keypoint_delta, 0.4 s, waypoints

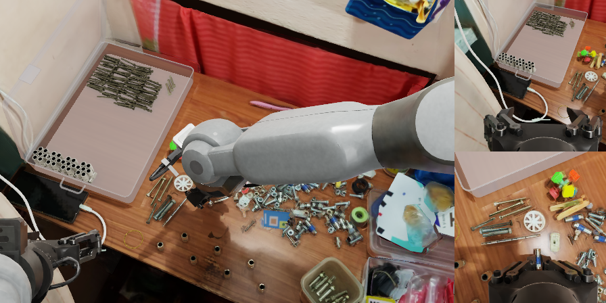R -44 892 387, -10 98 18, 69 -6 72, 9. L -255 720 252, -5 82 57, 100 3 5, 89. Camera 914, 0 87 49, 100 0 0

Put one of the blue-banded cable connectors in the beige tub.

R536451477505499508492500495
